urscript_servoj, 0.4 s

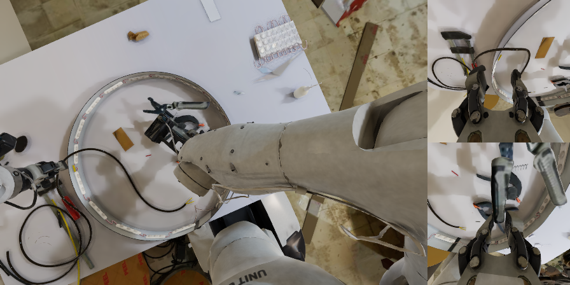R joints -141 97 128 -103 76 28 11, 369 18 118, 25 13 -96, 47 -88 0, 24. L joints 9 -28 -7 -82 0 29 -76, 448 405 141, 4 2 -100, 18 -98 -1, 52. Camera 341 -40 759, 0 0 -100, -40 -91 0
servoj([-2.4641, 1.6846, 2.2406, -1.7927, 1.3348, 0.4928, 0.1921]) # right
rq_move(204) # right
servoj([0.1572, -0.4949, -0.1198, -1.4263, -0.0084, 0.5052, -1.3295]) # left
rq_move(145) # left

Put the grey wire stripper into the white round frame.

servoj([-2.6684, 1.8797, 2.3260, -1.7281, 1.1741, 0.5610, 0.1549]) # right
rq_move(241) # right
rq_move(143) # left
